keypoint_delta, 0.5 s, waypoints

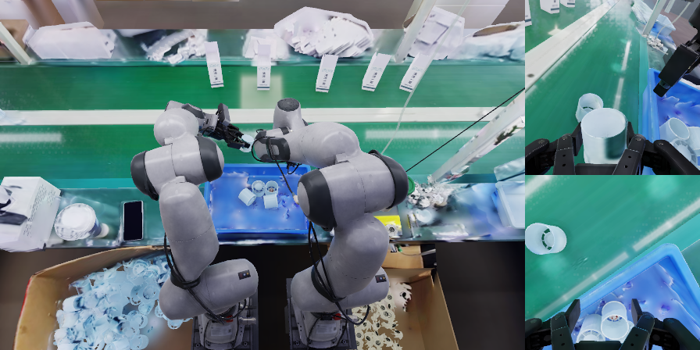R 91 1089 624, 1 100 -2, 83 -2 -56, 68. L -52 1091 727, 83 55 -3, 17 -31 -94, 55. Camera 1220, 1 89 46, 100 -1 0

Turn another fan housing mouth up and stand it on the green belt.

R441526446521499521479502489 L483555534515468545537429474
